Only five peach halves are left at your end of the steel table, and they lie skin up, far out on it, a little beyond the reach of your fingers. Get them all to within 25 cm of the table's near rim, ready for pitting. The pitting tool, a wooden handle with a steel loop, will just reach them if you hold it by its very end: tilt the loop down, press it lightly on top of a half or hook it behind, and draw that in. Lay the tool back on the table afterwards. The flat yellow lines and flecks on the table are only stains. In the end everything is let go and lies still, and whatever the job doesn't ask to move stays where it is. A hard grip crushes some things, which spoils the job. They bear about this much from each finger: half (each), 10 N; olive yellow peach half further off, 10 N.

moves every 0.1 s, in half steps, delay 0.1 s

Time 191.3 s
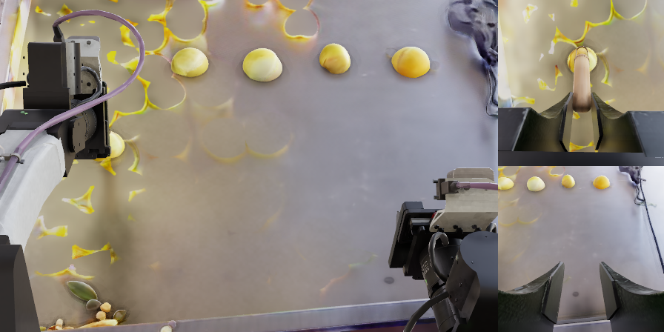C555 R557679356499522598600500501048 L447694391499572569600500501023

L500516371468500500490
L500518371468500500490
L502518369468500500490
L501520367468500500490
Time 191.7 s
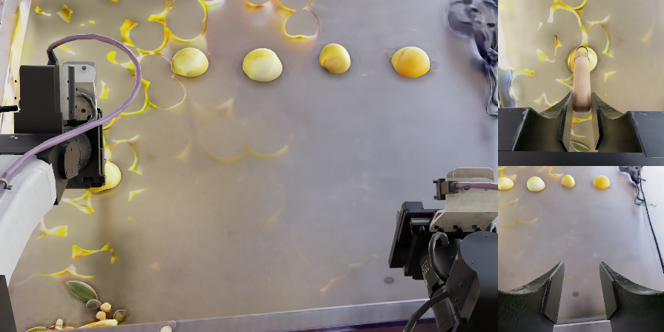C555 R557679356499522598600500501048 L447693378499576565600500501023

L502520373470500500490
L503522377469500498490
L502522391470500500490
L502522401472500500490
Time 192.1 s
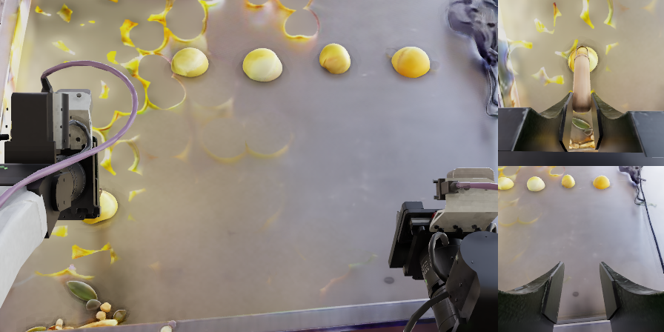C555 R557679356499522598600500501048 L447693366499579562600500502023

L504514423480502499490
L504504439490502499490
L504486455506502499490
L504470471520502499490
